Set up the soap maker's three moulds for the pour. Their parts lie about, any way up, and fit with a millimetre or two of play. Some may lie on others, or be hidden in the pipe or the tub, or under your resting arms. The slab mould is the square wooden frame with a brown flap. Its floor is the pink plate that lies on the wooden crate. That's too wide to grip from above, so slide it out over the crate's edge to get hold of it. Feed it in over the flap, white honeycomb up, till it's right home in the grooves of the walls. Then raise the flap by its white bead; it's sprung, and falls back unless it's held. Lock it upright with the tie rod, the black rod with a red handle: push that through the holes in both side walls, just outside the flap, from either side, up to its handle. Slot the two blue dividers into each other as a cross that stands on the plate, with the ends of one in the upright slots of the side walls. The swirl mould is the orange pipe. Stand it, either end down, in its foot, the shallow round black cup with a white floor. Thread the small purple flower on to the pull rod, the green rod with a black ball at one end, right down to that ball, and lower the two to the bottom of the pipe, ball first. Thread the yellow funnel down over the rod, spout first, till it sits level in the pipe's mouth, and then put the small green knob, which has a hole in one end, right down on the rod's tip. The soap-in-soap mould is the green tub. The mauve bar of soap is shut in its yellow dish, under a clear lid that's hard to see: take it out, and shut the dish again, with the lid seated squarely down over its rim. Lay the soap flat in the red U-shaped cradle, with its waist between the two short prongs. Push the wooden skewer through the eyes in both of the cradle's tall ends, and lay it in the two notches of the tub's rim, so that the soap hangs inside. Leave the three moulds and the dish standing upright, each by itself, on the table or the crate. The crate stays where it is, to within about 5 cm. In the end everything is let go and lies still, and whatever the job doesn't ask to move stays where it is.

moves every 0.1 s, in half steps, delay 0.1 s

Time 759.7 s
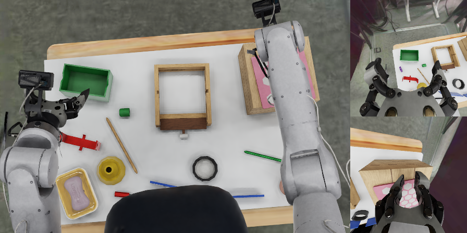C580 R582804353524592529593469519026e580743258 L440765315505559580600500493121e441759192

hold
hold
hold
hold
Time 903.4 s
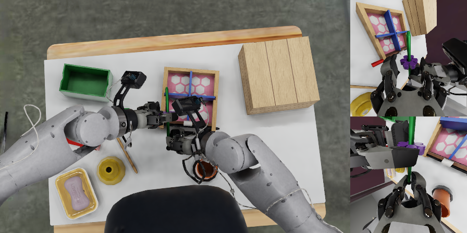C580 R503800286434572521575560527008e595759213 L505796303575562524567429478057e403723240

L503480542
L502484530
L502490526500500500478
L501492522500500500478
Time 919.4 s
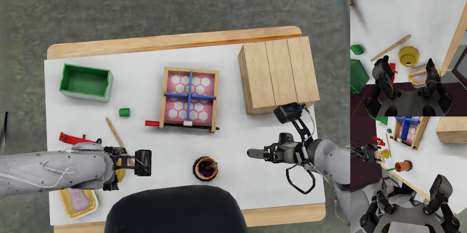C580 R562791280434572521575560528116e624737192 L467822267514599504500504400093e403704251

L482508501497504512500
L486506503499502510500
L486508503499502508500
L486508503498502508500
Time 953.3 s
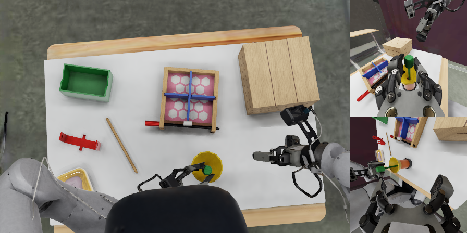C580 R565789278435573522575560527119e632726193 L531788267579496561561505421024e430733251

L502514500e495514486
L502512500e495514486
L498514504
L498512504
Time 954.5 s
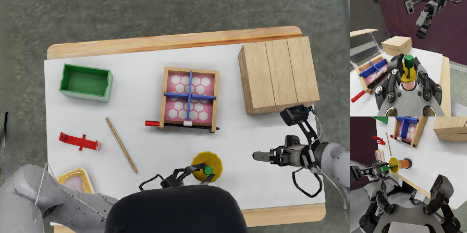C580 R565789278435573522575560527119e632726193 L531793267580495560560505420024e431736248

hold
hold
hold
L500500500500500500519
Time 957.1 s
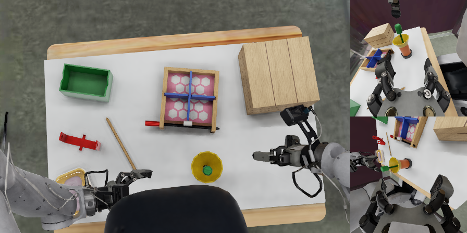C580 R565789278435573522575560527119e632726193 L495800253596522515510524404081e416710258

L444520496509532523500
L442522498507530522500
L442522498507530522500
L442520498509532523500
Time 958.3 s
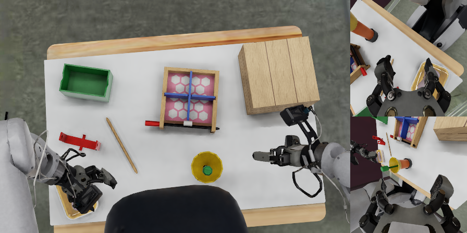C580 R565789278435573522575560527119e632726193 L460813248566565462435523427084e433694268

L442520496507530522512e530490506
L466512500505518514507
L474508502503516510513
L466510496503520512512
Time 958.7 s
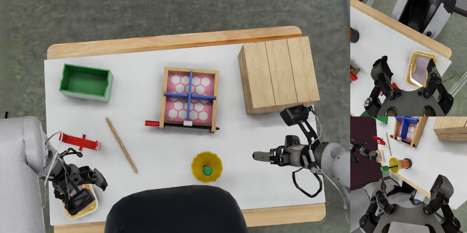C580 R565789278435573522575560527119e632726193 L451816247550574454421516440100e438692269

L464512498505518514507
L480506499501510508500
L484502497502508506512
L480504497502510506512
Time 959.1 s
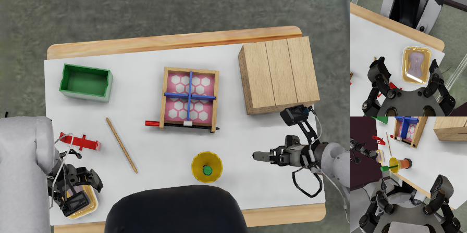C580 R565789278435573522575560527119e632726193 L446818246539578451414511449111e442692270

L482504497502510506507
L484506499502508506500
L486506499502508506500
L484506497502508506500
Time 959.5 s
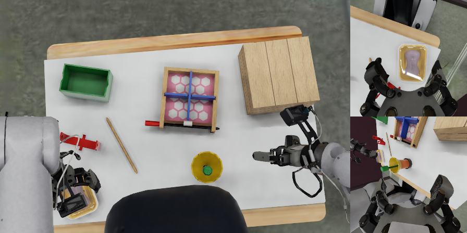C580 R565789278435573522575560527119e632726193 L442819246532580450411508455120e445692270

L484504497502508506500
L490502497500506504500
L496500496
hold
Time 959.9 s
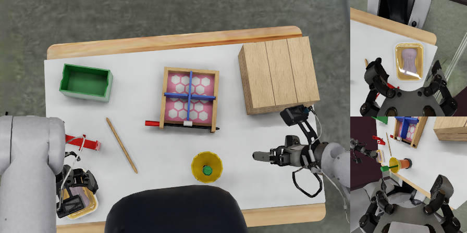C580 R565789278435573522575560527119e632726193 L440820246528582449409505459120e447693270

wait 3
L502512494
L505524490
L504526492
L506520496
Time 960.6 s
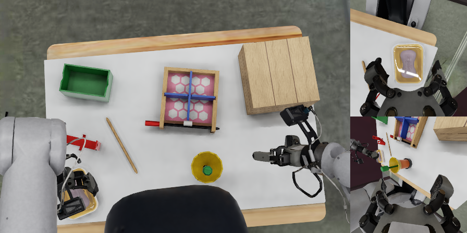C580 R565789278435573522575560527119e632726193 L440823244527581449409505460120e447695270

L506516498
L504510500
L504510498
L504514498
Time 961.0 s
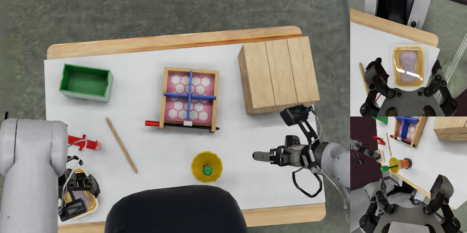C580 R565789278435573522575560527119e632726193 L440825244527581448409505460120e447698270

L504514496
L504514498
L502508500502500500473
L502504502502498500473
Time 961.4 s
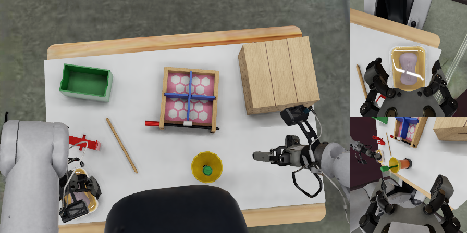C580 R565789278435573522575560527119e632726193 L441828243527582449408505460111e446700269

L500500500500498500483
L498502498500498502487
L498502500500500502487
L498502500500500500487
L498502498
L500502498
L500502500
L500502500
L498494498
L498488500
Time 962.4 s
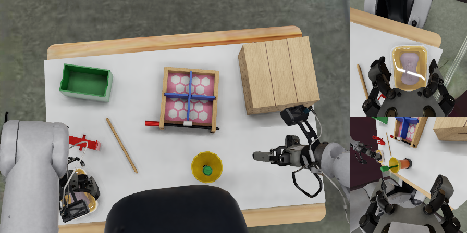C580 R565789278435573522575560527119e632726193 L441828243527582449409506460106e447699269

L498466500
L498448502
L498464504
L500488504
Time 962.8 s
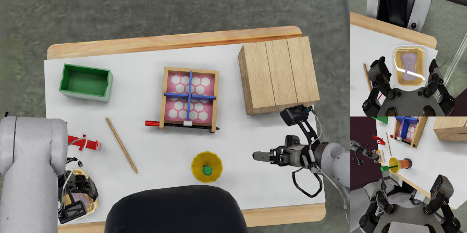C580 R565789278435573522575560527119e632726193 L441821243527581449409505460106e447694270

hold
hold
hold
L530490504500488500490
L558482506500476500490
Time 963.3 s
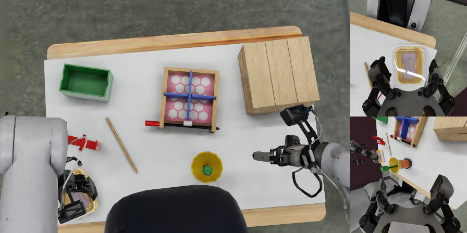C580 R565789278435573522575560527119e632726193 L442820243528582449409505458106e448692270

L566480506500474500490
L566480506500474500490
L570480508500472498490
L562482508500476498490
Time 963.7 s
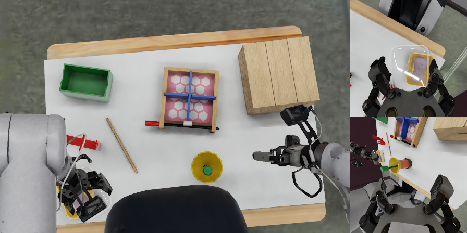C580 R565789278435573522575560527119e632726193 L456816245538582457421505439106e448686270

L562488506500474500490
L570490508500470500490
L562492504500476498490
L560500506500476498490
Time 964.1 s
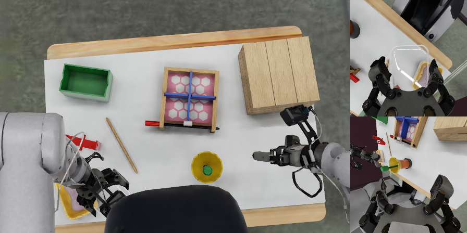C580 R565789278435573522575560527119e632726193 L468814246545582464432505427106e449683270

L566508508498470498490
L560508506498476498490
L558514502498478500490
L564522504500472500490
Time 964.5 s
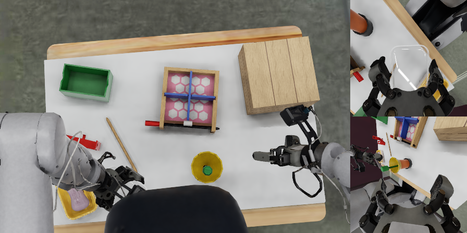C580 R565789278435573522575560527119e632726193 L479816248551582473447505416106e448684270

L562522500498476498490
L560526500498476498490
L564532508500474498490
L564532504500474498490
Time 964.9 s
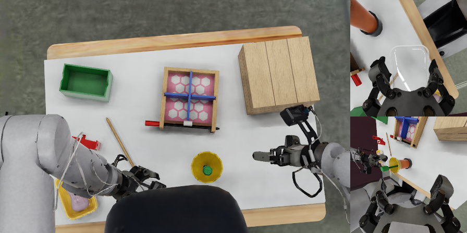C580 R565789278435573522575560527119e632726193 L492821250555582483463505407106e448690270

L556534504500478498490
L548532501498482498490
L538528502498486500490
L530522504500488500490
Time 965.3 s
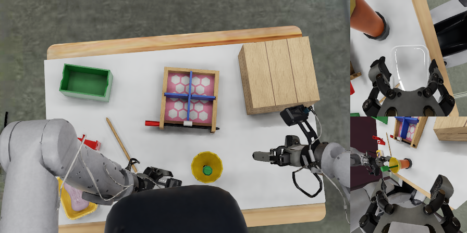C580 R565789278435573522575560527119e632726193 L502828251557582491478505403106e449699270

L526518504500490498490
L518514501500494498490
L510514501
L504514500
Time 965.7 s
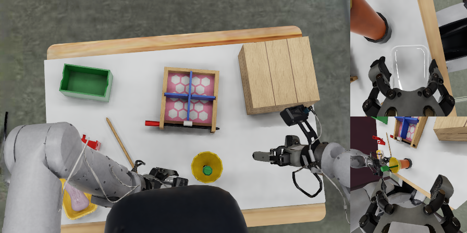C580 R565789278435573522575560527119e632726193 L506831251558582495483505402106e450703269

L502514500
L500516500
L500516498
L500514498
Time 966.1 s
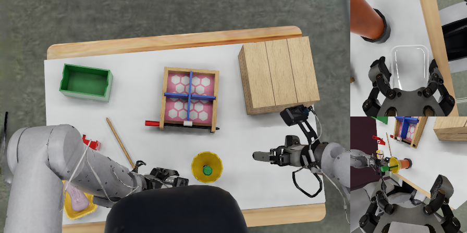C580 R565789278435573522575560527119e632726193 L506834251558582495484506402106e450706268

L500506498
hold
hold
hold
L500502500500500500516
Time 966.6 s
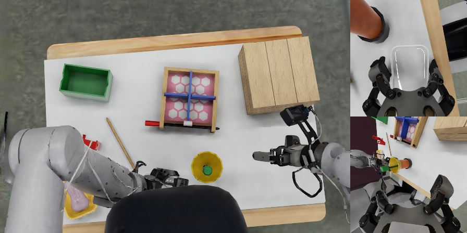C580 R565789278435573522575560527119e632726193 L506835251558582495484506402106e450707268

L500502500500500500516
L478464501502502504512
L456422503504506506500
L439430508509514513488
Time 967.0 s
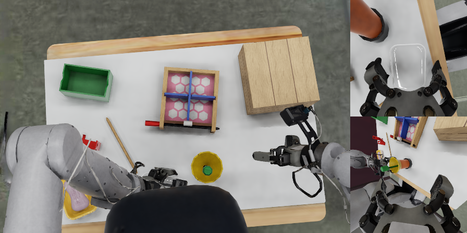C580 R565789278435573522575560527119e632726193 L502828250556583494481506402120e450701269

L433454508515522519488
L458476501509516513492
L458478499509516515482
L444474496513524519483
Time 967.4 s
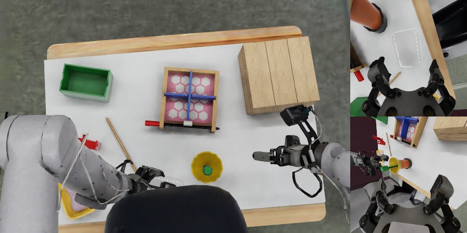C580 R565789278435573522575560527119e632726193 L491822251546589495468511406103e452688270

L462480500509516513489
L460482501509514513500e504468498
L444476498513522519500e508460497
L432476500515526523500
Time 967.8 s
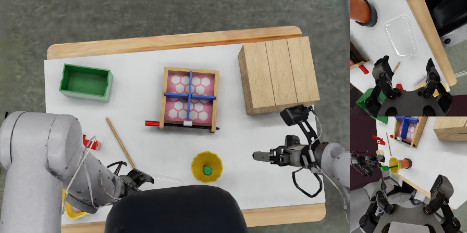C580 R565789278435573522575560527119e632726193 L483818250536593496455513412092e455681270

L434480500517526523500
L432488498517526521500
L432494496515528521500e504490498
L430500496515526523500e494500502
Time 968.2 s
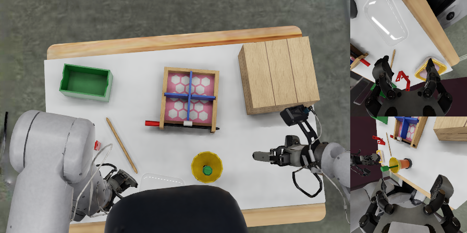C580 R565789278435573522575560527119e632726193 L469815250521598502436515424092e462676268

L434504498515524521500
L434512492513526523500
L433516490513526523500e508532502
L438518490513524521483e490536505
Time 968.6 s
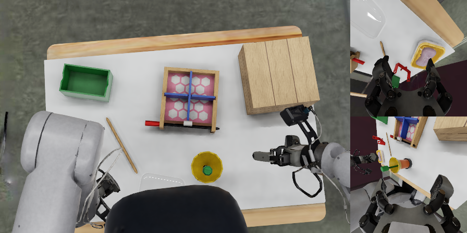C580 R565789278435573522575560527119e632726193 L455817251506599511421511440092e465679268

L448516491509518517483
L461514490507514512490
L478508497506508506500e476516504
L482506497504508506485e459510507
